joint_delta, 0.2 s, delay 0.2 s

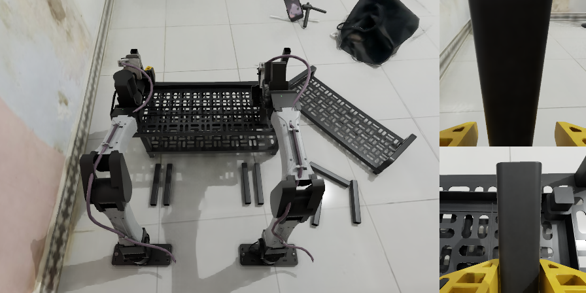R joints 3 100 107 -49 2 0, 480 -195 300, 74 2 -67, 4 -100 2, 22. L joints 3 107 86 15 2 -1, 587 243 306, 99 2 -10, 2 -100 2, 50. Camera -117 -35 940, 51 -1 -86, 0 -100 2

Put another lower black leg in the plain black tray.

R497520379589498505496 L504494512490503510490
